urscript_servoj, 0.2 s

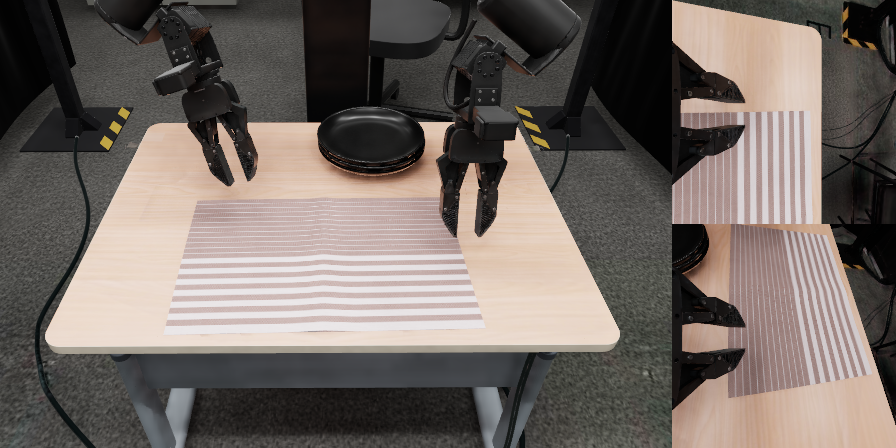R joints 12 -28 12 -104 -68 53 -27, 313 -177 67, 32 29 -90, -4 -95 -32, 33. L joints -14 17 -21 -83 53 61 37, 439 192 58, 35 0 -94, 1 -100 0, 34. Camera 1074 -10 607, -76 0 -65, 1 100 0
servoj([0.2087, -0.4822, 0.2012, -1.8177, -1.1918, 0.9307, -0.4735]) # right
rq_move(178) # right
servoj([-0.2398, 0.3031, -0.3616, -1.4474, 0.9336, 1.0597, 0.6396]) # left
rq_move(174) # left

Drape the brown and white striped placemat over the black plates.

servoj([0.0909, -0.4748, 0.2304, -1.7382, -1.1632, 0.9788, -0.5122]) # right
rq_move(176) # right
servoj([-0.2455, 0.3092, -0.3891, -1.4137, 0.9521, 1.0205, 0.6421]) # left
rq_move(175) # left
